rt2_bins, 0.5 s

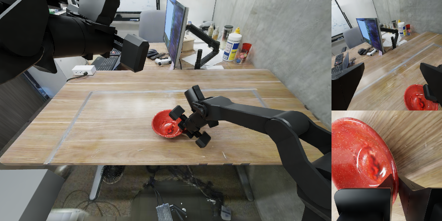R 423 -43 45, 28 33 -90, -59 -68 -43, 3. L 439 119 422, 86 -40 -32, -48 -84 -25, 86. Camera 76 27 544, 69 0 -72, -1 -100 -1

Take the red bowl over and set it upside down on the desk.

0 128 127 137 131 114 131 255 128 128 128 128 128 128 0
